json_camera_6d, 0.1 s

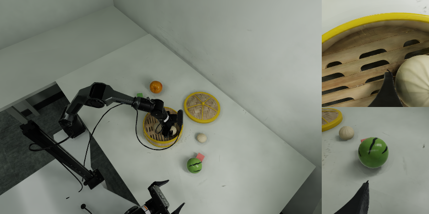R 51 353 786, 75 -24 61, 57 71 -42, 100. L 54 124 1031, 32 54 78, -8 84 -54, 59. Camera 977, 0 -55 -84
{"right": {"position": [0.051, 0.353, 0.786], "rotation": [0.332, -0.667, -0.668, 0.566, 0.707, -0.424], "gripper": 0.100}, "left": {"position": [0.054, 0.124, 1.031], "rotation": [0.945, -0.107, -0.309, -0.083, 0.835, -0.543], "gripper": 0.059}}

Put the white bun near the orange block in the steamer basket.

{"right": {"position": [0.051, 0.353, 0.786], "rotation": [0.331, -0.667, -0.667, 0.566, 0.706, -0.425], "gripper": 0.100}, "left": {"position": [0.050, 0.126, 1.031], "rotation": [0.949, -0.101, -0.297, -0.081, 0.835, -0.544], "gripper": 0.060}}
